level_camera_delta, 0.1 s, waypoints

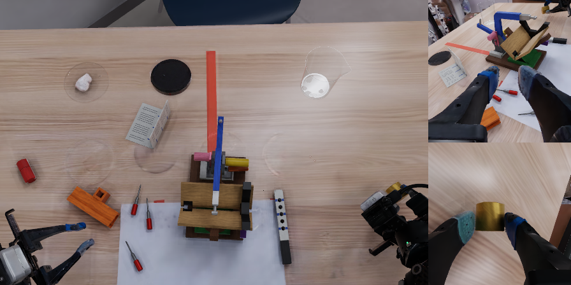R 328 775 177, 8 62 78, 59 -66 46, 29. L -191 662 90, 86 11 50, 49 14 -86, 19. Camera 814, 0 94 33, 100 0 0

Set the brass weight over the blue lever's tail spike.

R502493502498491492489 L500500500501501501499
